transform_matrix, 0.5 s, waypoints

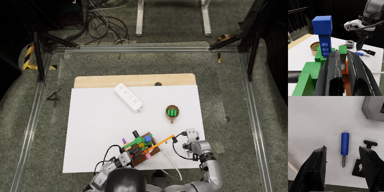R 233 -278 76, 19 7 -98, 8 -100 -6, 42. L 195 -27 228, 49 -87 -9, -87 -49 -5, 9. Camera 65 -42 1196, 38 0 -92, -3 -100 -1
right matrix: 0.978 0.081 0.193 0.233 0.069 -0.995 0.071 -0.278 0.198 -0.056 -0.979 0.076; gripper: 0.042
left matrix: 0.000 -0.872 0.489 0.195 -0.104 -0.487 -0.868 -0.027 0.995 -0.051 -0.090 0.228; gripper: 0.009

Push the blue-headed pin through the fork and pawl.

right matrix: 0.984 0.064 0.169 0.241 0.058 -0.998 0.037 -0.282 0.171 -0.027 -0.985 0.031; gripper: 0.043
left matrix: 0.001 -0.872 0.489 0.195 -0.105 -0.487 -0.867 -0.027 0.994 -0.051 -0.092 0.228; gripper: 0.000
